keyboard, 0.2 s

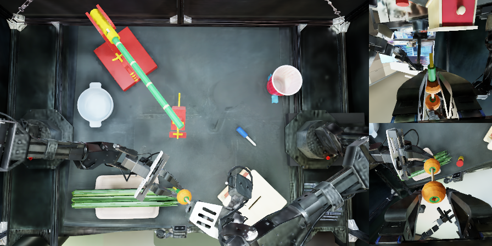R 47 707 -176, -41 91 7, 80 39 -46, 41. L 2 825 -150, 84 18 -50, 51 -1 86, 11. Camera 1005, 2 100 6, 100 -2 0

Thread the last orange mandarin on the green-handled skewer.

R> a4 f10 w2 x41 L> x11
